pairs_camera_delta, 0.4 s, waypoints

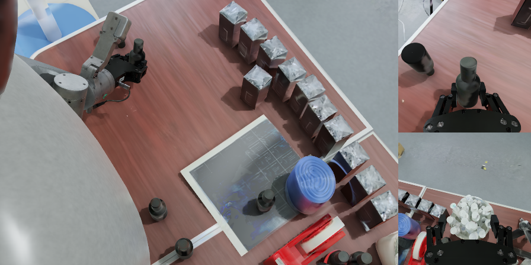R 366 192 633, 54 -36 76, 74 63 -24, 69. L -144 -156 1043, 34 -40 85, 90 41 -16, 32. Camera 974, 0 -38 -93

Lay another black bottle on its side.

L: position x=+0 y=+12 z=+3 rotation rx=-14.3 ry=-4.9 rz=+9.4 grip=-32
